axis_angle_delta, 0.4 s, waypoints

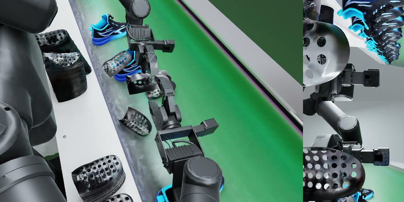R 328 -27 287, 12 99 -2, -18 0 -98, 108. L 338 7 252, -19 -97 -12, 14 -15 98, 87. Camera 153 -413 793, 23 54 -81, 92 -40 0

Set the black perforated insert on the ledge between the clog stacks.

right position: -0.4 -3.5 -0.1; rotation: -0.58 0.37 -0.73 0.3; gripper: 10.8
left position: -8.3 0.9 -5.9; rotation: 0.99 -0.08 -0.08 26.5; gripper: 6.0
